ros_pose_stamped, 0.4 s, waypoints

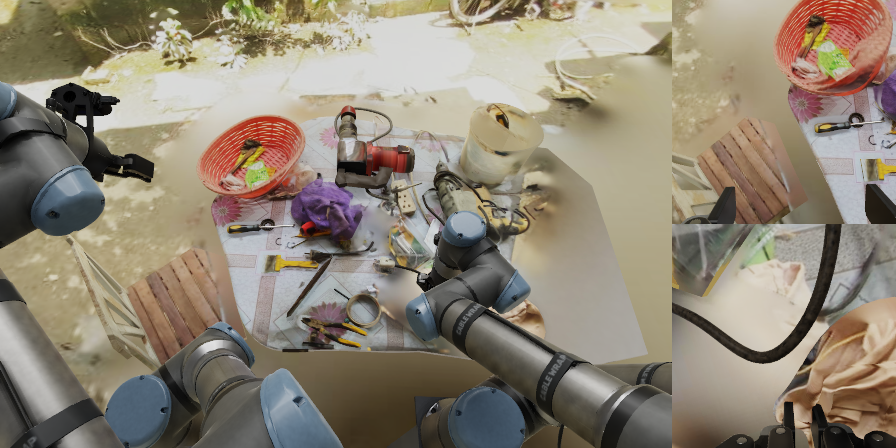R 309 -299 59, -2 -8 -100, -23 -97 8, 15. L 370 366 417, 45 -1 -89, 1 -100 1, 87. Camera -105 -34 973, 57 0 -82, 3 -100 1
right_pose: {position: {x: 0.3085, y: -0.2987, z: 0.0585}, orientation: {x: 0.992, y: -0.116, z: -0.004, w: 0.039}}
right_gripper: {position: 0.0148}
left_pose: {position: {x: 0.3696, y: 0.3658, z: 0.4166}, orientation: {x: 0.973, y: 0.006, z: 0.230, w: 0.005}}
left_gripper: {position: 0.0871}

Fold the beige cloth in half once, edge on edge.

right_pose: {position: {x: 0.3021, y: -0.3021, z: 0.0712}, orientation: {x: 0.994, y: -0.105, z: 0.002, w: -0.004}}
right_gripper: {position: 0.0000}
